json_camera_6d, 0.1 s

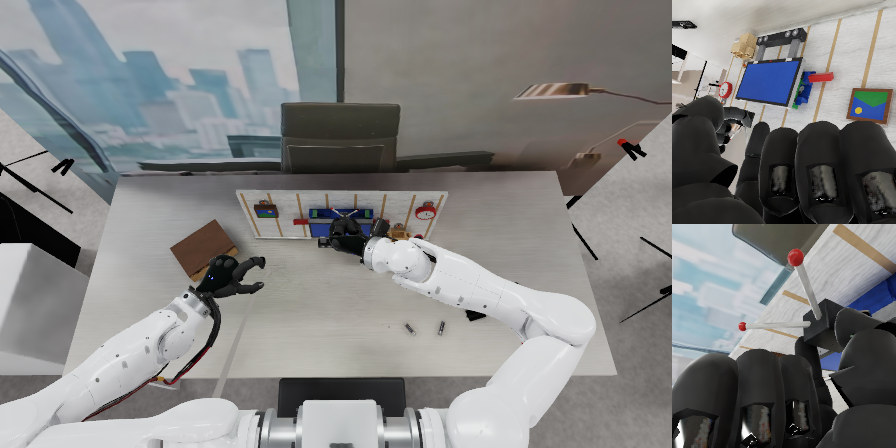R 21 -5 1065, 4 -54 84, 100 5 -2, 23, tips -17 -131 192, -8 -161 192, -19 -118 105, -9 -115 98, 5 -116 88. L -189 128 1009, 86 18 47, 3 -95 32, 31, tips -22 135 201, -15 169 194, -13 122 113, 1 121 103, 13 122 91. Camera 1233, -2 -45 -89
{"right": {"position": [0.021, -0.005, 1.065], "rotation": [0.029, -0.838, -0.546, 0.999, 0.047, -0.020], "gripper": 0.023, "thumb": [-0.017, -0.131, 0.192], "index": [-0.008, -0.161, 0.192], "middle": [-0.019, -0.118, 0.105], "ring": [-0.009, -0.115, 0.098], "little": [0.005, -0.116, 0.088]}, "left": {"position": [-0.189, 0.128, 1.009], "rotation": [-0.504, 0.260, 0.824, 0.026, -0.949, 0.316], "gripper": 0.031, "thumb": [-0.022, 0.135, 0.201], "index": [-0.015, 0.169, 0.194], "middle": [-0.013, 0.122, 0.113], "ring": [0.001, 0.121, 0.103], "little": [0.013, 0.122, 0.091]}}

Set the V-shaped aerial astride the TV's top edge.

{"right": {"position": [0.013, -0.011, 1.071], "rotation": [0.009, -0.819, -0.574, 0.999, 0.031, -0.029], "gripper": 0.000, "thumb": [-0.017, -0.131, 0.192], "index": [-0.008, -0.161, 0.192], "middle": [-0.019, -0.118, 0.105], "ring": [-0.009, -0.115, 0.098], "little": [0.005, -0.116, 0.088]}, "left": {"position": [-0.189, 0.128, 1.009], "rotation": [-0.503, 0.261, 0.824, 0.027, -0.948, 0.316], "gripper": 0.033, "thumb": [-0.021, 0.135, 0.201], "index": [-0.015, 0.169, 0.193], "middle": [-0.013, 0.122, 0.113], "ring": [0.001, 0.121, 0.103], "little": [0.013, 0.122, 0.090]}}
